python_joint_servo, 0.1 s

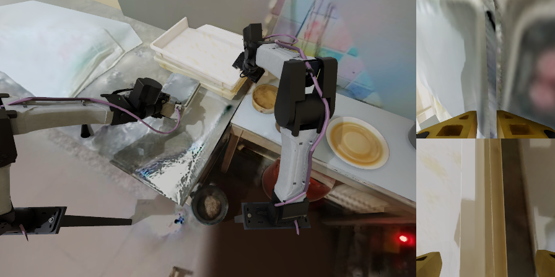R joints 7 130 105 -30 11 42, 573 -362 95, 59 -11 -80, -53 -80 -28, 70. L joints -50 133 96 -5 -22 72, 434 -20 71, 73 -29 -62, -57 24 -78, 14. Camera -21 -177 615, 46 -1 -89, -2 -100 0
right.servo_j([0.116, 2.263, 1.835, -0.522, 0.185, 0.729])
right.gripper.move(0.070)
left.servo_j([-0.871, 2.324, 1.680, -0.093, -0.378, 1.258])
left.gripper.move(0.014)

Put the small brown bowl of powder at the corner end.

left.servo_j([-0.866, 2.346, 1.715, -0.148, -0.357, 1.240])
left.gripper.move(0.000)
